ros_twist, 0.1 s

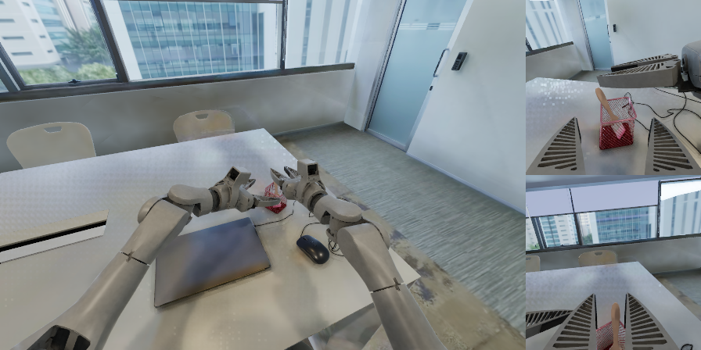R 539 -33 178, 91 37 -19, 36 -93 -9, 48. L 493 19 120, 66 -60 -44, -71 -69 -13, 119. Base. Camera -101 24 614, 82 0 -58, 0 -100 -1

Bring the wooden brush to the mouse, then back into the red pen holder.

right_twist: {linear: {x: 0.001, y: -0.007, z: 0.005}, angular: {x: 0.00, y: 0.01, z: -0.02}}
right_gripper: {position: 0.050}
left_twist: {linear: {x: 0.000, y: 0.000, z: 0.000}, angular: {x: 0.00, y: 0.00, z: 0.00}}
left_gripper: {position: 0.120}
cmd_vel: {linear: {x: 0.000, y: 0.000}, angular: {z: 0.00}}
